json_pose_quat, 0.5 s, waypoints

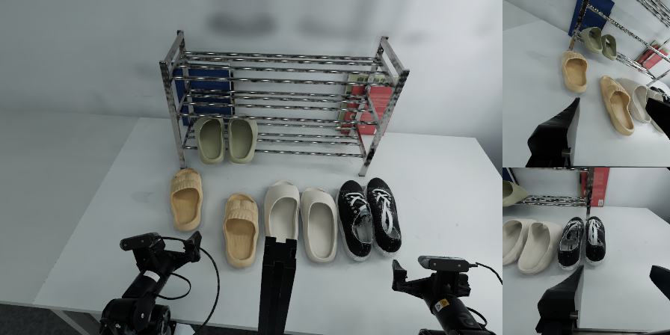R 176 -301 123, 89 -3 -46, 0 -100 5, 100. L 181 275 142, 92 -13 -37, 4 -91 41, 100. Camera -197 63 806, 69 6 -72, 9 -100 0
{"right": {"position": [0.176, -0.301, 0.123], "rotation": [0.024, 0.853, 0.012, 0.521], "gripper": 0.100}, "left": {"position": [0.181, 0.275, 0.142], "rotation": [0.167, 0.816, 0.132, 0.537], "gripper": 0.100}}

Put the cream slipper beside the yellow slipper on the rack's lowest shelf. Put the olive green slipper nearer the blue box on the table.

{"right": {"position": [0.278, -0.141, 0.137], "rotation": [-0.122, 0.836, 0.090, 0.528]}, "left": {"position": [0.339, 0.266, 0.157], "rotation": [0.070, 0.929, 0.099, 0.348]}}
